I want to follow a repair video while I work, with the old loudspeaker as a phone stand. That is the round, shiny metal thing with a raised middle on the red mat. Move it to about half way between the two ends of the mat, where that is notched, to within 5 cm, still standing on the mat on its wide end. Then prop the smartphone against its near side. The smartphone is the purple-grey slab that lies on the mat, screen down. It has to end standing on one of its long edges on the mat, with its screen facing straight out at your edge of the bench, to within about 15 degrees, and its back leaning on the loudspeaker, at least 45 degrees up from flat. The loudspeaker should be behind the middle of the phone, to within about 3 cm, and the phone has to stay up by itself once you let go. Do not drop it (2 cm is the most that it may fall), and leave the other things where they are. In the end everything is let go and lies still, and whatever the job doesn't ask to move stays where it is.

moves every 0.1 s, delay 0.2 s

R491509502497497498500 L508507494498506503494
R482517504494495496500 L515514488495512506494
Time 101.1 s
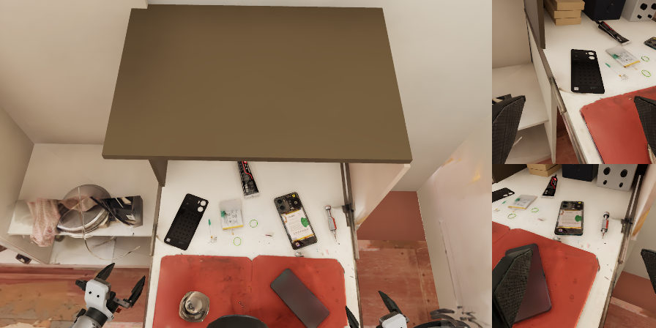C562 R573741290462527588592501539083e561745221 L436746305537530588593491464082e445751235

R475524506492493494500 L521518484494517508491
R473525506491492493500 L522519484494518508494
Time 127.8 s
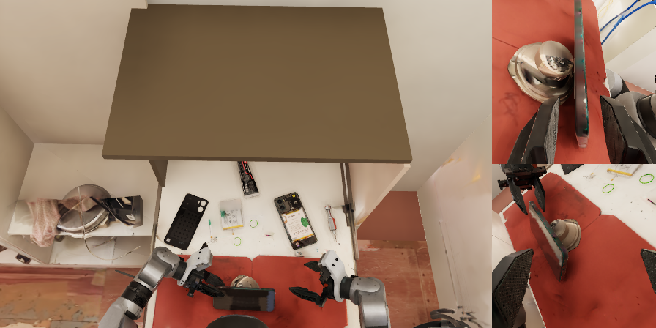C562 R537751304417547530551541576082e577738250 L492766298587540471497445416029e436735270

L485481506511501498500
L484477505515500499506
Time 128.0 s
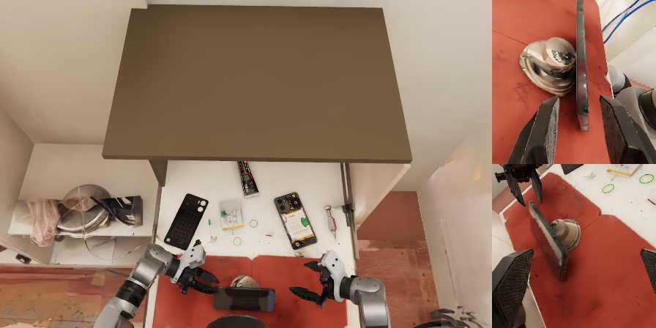C562 R537751304417547530551541576082e577738250 L488764300586542473498449414029e435733270

L488473505518501498507
L495481504513501498500
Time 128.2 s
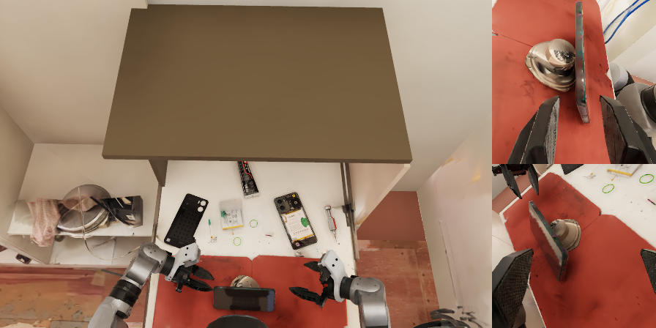C562 R537751304417547530551541576082e577738250 L485761301586544475498454411030e433730269

L500489503507501498500
L501496501
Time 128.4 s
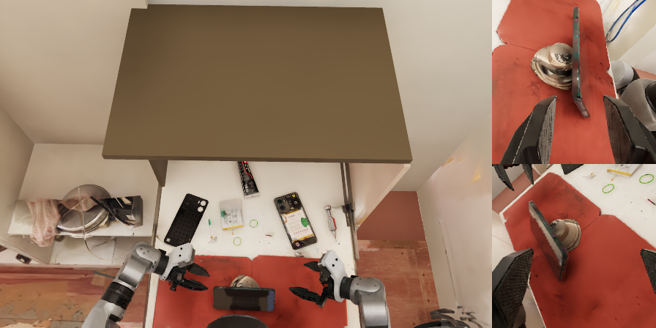C562 R537751304417547530551541576082e577738250 L483758301586546479497463407035e431727267

L500498501
hold
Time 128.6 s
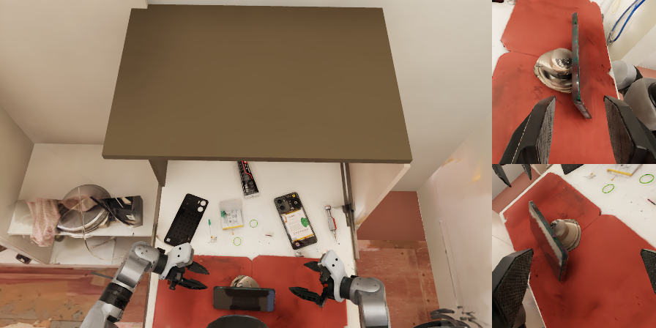C562 R537751304417547530551541576082e577738250 L483756301587546480496466406035e430727267

hold
hold
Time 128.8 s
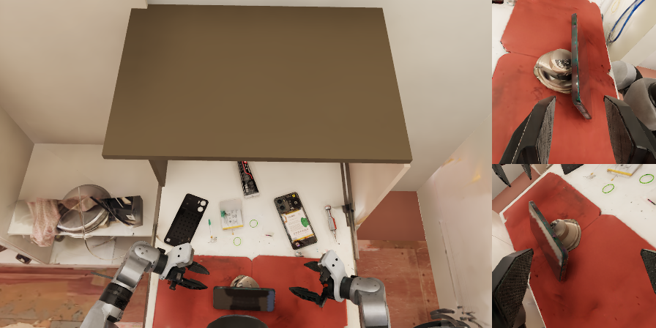C562 R537751304417547530551541576082e577738250 L483756301587546480496467406035e430727267

hold
hold
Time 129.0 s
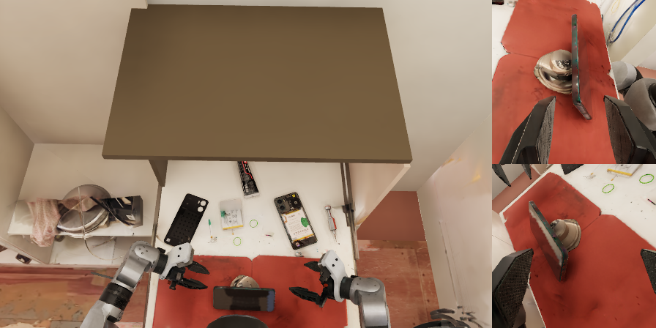C562 R537751304417547530551541576082e577738250 L483756302587546480496467406035e430727267

hold
hold
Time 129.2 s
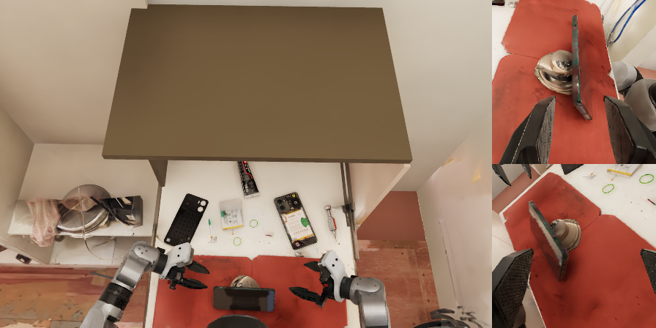C562 R537751304417547530551541576082e577738250 L483756302587546480496467406035e430727267

hold
hold
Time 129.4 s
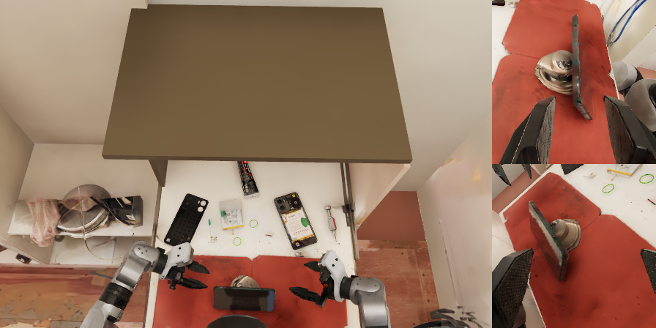C562 R537751304417547530551541576082e577738250 L483756302587545481496467406035e430727267

hold
hold
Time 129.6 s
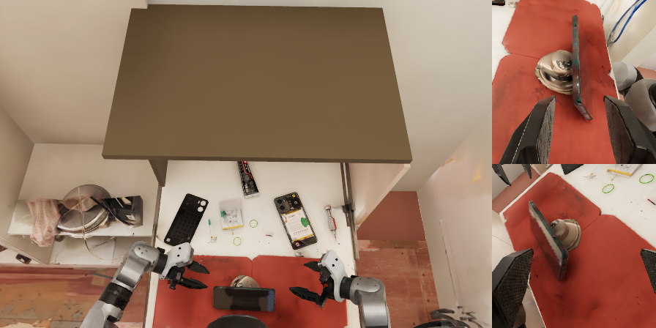C562 R537751304417547530551541576082e577738250 L483756302587545481496467406035e430727267

hold
hold
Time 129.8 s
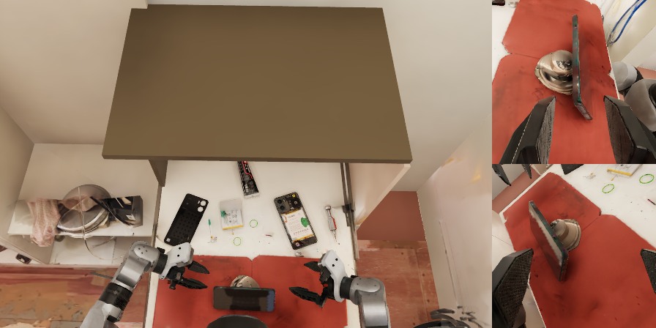C562 R537751304417547530551541576082e577738250 L483756302587545481496467406035e430727267

hold
hold
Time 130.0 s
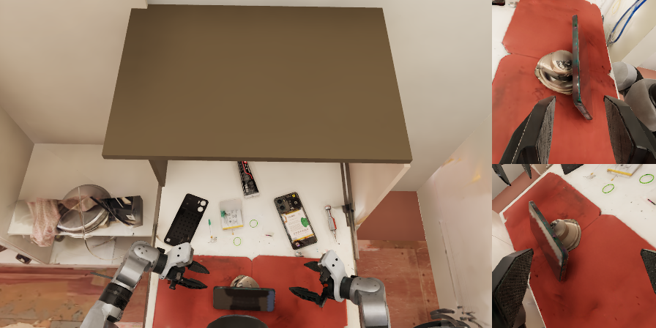C562 R537751304417547530551541576082e577738250 L483756302587545481496467406035e430727267

done
